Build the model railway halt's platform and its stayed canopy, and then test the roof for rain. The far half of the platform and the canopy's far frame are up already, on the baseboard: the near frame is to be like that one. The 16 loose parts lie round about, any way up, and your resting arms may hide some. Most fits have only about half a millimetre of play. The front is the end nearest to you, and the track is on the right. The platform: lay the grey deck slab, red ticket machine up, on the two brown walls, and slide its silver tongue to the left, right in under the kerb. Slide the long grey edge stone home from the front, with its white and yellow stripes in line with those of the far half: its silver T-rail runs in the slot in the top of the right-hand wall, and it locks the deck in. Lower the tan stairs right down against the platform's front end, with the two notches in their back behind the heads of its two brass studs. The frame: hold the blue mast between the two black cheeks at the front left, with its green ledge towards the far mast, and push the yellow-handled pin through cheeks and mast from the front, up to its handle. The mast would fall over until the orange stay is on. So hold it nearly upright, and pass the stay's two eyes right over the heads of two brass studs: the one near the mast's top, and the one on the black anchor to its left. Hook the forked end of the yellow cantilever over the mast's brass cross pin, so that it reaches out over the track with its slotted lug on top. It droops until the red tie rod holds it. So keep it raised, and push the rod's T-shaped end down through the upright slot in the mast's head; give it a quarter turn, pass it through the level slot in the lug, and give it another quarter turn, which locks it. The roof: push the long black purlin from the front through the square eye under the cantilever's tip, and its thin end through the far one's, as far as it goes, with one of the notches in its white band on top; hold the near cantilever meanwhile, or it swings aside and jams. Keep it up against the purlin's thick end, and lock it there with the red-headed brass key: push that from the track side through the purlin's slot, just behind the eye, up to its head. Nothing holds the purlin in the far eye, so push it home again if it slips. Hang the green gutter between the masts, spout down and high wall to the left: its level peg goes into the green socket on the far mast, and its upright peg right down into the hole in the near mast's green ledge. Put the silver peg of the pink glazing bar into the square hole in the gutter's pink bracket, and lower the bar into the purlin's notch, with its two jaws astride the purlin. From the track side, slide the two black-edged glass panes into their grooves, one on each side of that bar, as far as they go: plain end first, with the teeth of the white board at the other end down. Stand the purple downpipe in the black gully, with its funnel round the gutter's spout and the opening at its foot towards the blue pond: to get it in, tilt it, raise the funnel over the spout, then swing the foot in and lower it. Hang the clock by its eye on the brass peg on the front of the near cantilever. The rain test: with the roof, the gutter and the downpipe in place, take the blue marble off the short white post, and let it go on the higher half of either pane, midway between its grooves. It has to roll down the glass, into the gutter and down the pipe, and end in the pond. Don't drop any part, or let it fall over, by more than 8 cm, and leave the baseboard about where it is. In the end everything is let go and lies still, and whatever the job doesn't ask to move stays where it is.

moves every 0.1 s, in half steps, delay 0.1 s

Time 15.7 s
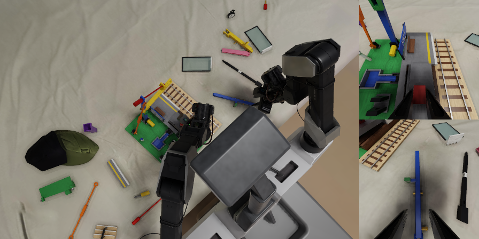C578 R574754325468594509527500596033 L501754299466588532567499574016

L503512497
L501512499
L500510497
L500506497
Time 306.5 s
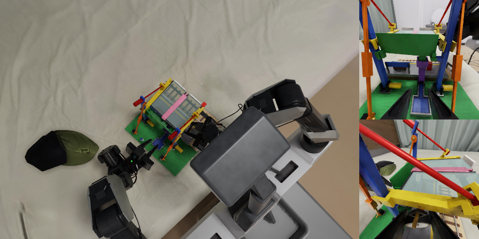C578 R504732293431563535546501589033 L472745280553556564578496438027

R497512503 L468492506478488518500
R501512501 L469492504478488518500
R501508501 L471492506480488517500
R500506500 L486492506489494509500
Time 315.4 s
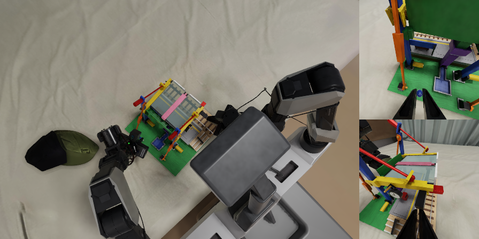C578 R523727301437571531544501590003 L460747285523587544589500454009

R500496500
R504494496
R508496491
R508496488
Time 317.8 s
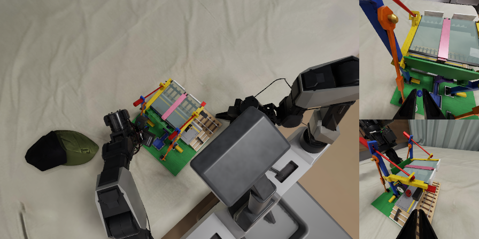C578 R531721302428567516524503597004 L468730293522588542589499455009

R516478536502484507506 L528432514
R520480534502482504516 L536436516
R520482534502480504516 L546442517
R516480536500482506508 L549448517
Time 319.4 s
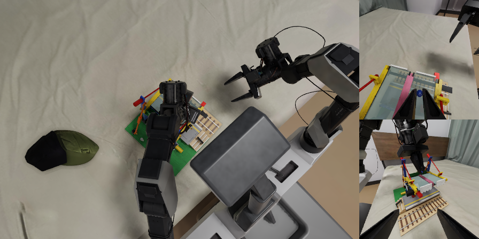C578 R540711320420552471465499594060 L504712310522586545589500455009

R509514511497490500500 L506524503
R509514514496492499500 L503524500
R509514511496494499500 L501524499
R508512512497494500500 L499522499
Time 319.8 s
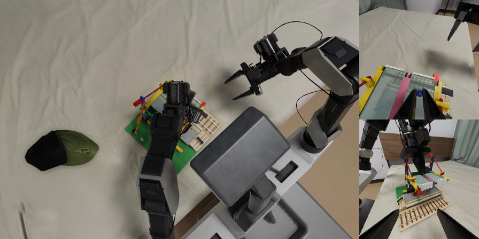C578 R541713323422551465458498591060 L506716311523586545589500455009

R508512510494494500500 L499520499
R508512512494494500500 L499520499
R507510507 L497514500
R504506504 L496510502
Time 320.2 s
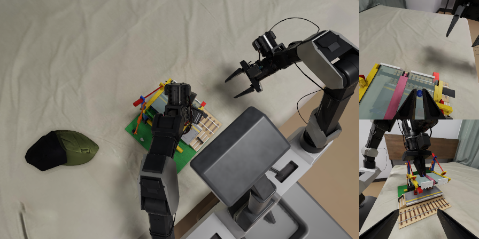C578 R542715325423550461453498588060 L507718311523587545589500455009

L494506500
L494508500
L494506500
L494506500
L497504500
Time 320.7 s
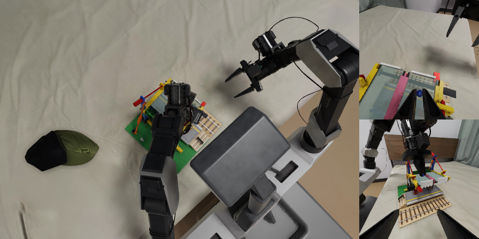C578 R542715325423550460454499589060 L506718311522587545589500455009

hold
hold
hold
hold
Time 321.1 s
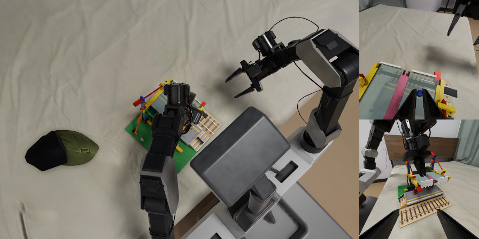C578 R542715325423550460454499589060 L506719311522587544589500455009

L499506499
L499512499
L499510499
L500510500
L499512501
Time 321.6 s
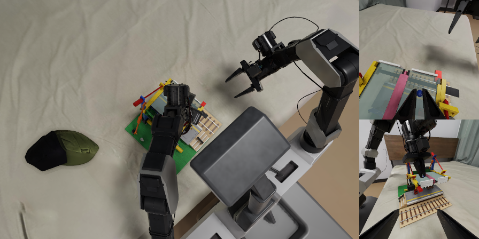C578 R542715324423550460454499589060 L506721311522587545589500455009

L499510499
L499504499500500500516
L500500500501500499516
L500500500501500499512
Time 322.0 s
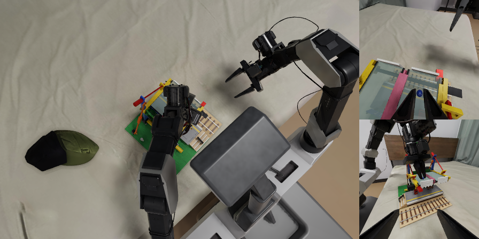C578 R542715324423550460454499589060 L506723311523587544589500455023

hold
hold
hold
hold
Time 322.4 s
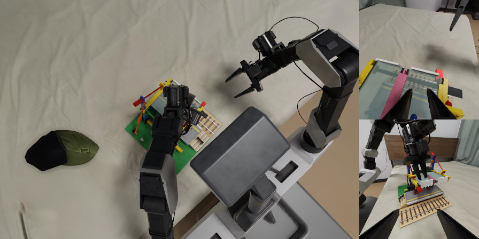C578 R542715324423550460454499589060 L506723311523587544589499455024

hold
hold
hold
hold
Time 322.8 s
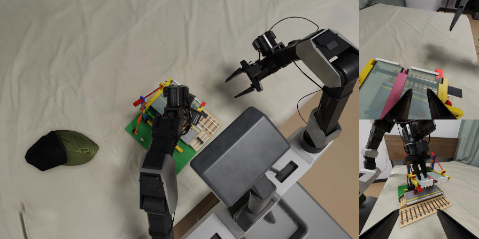C578 R542715324423550460454499589060 L506723311523587544589499455024

hold
hold
L495474488
L489448474
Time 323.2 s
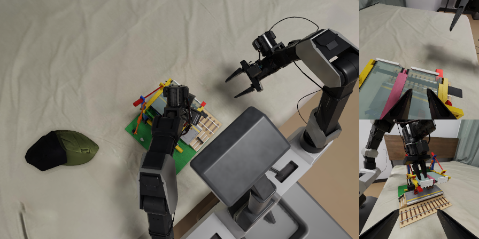C578 R542715324423550460454499589060 L506723310523587544589499455024

L470434468500502500500
L456434466
L440462465500502497500
L430486464500504497500
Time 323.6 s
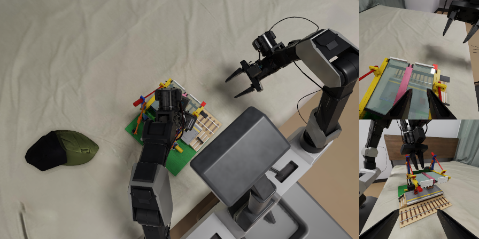C578 R542715324423550460454499589060 L499712303525587543588499452024

L427498467497502497500
L430500464498502496500
L433500461
L434498460500500497500
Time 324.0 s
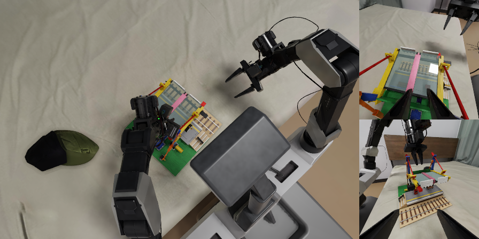C578 R542715324423550460454499589060 L488713297528587541586496449024

L438496458501502496512
L441498452503502494512
L442502451501500496506
L443500446503498497510
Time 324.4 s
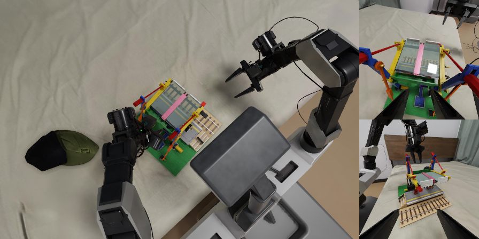C578 R542715324423550460454499589060 L477713288533585541584493446035

L448500445505498494510
L449500443505498494506
L452502440505498497511
L457502437508498497510
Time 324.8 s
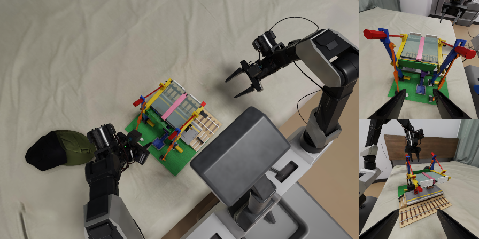C578 R542715324423550460454499589060 L467714278537582543583492445047

L460502437508498497506
L463504434510496498506
L468506434511496497505
L474506436510496498500
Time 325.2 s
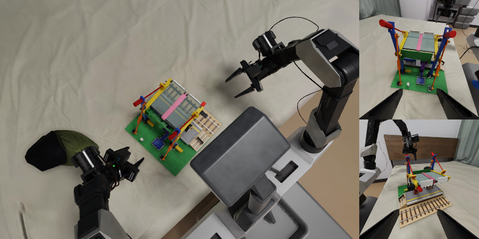C578 R542715324423550460454499589060 L461715265539578549582494444058

L479502460506494500500
L487502467506496500500
L491504468508498500500
L493506466507496498500
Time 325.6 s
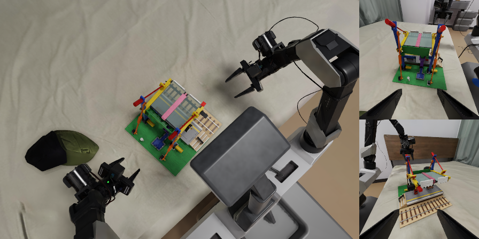C578 R542715324423550460454499589060 L458716256539574554583497445060

L494504473506496500500
L496504478
L498502482503498500500
L496502486504498498500
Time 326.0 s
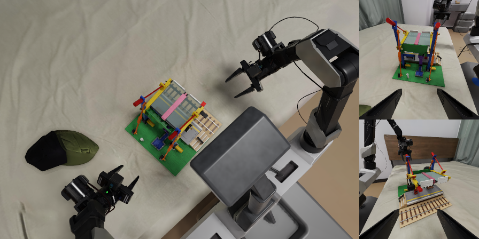C578 R542715324423550460454499589060 L457717252538573557584498446060

L496502486
L495504485503498500500
L496502486
L498500493
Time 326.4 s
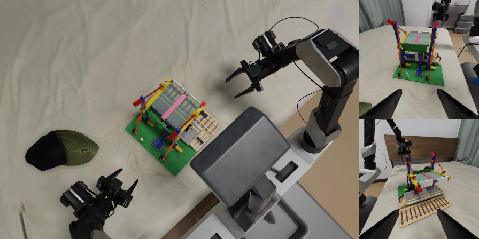C578 R542715324423550460454499589060 L456718249538571559584499446060

hold
hold
hold
hold
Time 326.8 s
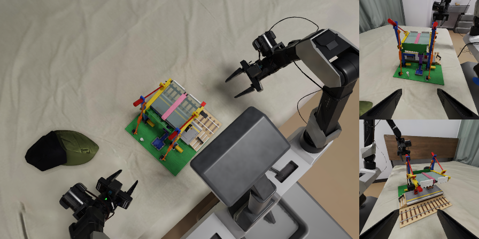C578 R542715324423550460454499589060 L456718248538571559585500447060

hold
hold
hold
hold
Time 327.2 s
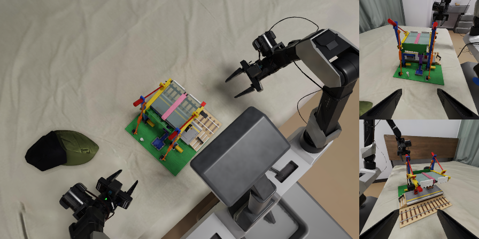C578 R542715324423550460454499589060 L456718248538571559585500447060

hold
hold
hold
hold
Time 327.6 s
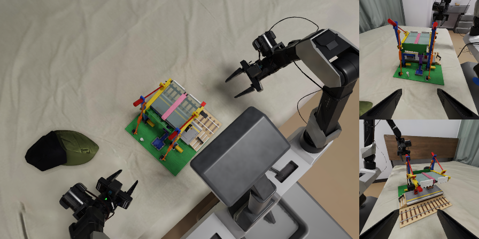C578 R542715324423550460454499589060 L456718248538571559585500447060

hold
hold
hold
hold
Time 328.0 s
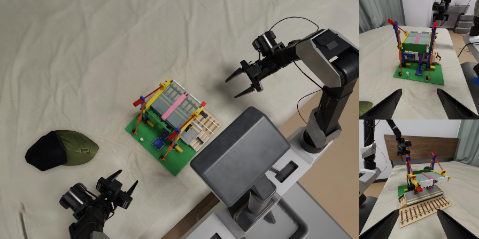C578 R542715324423550460454499589060 L456718248538571559585500447060

done
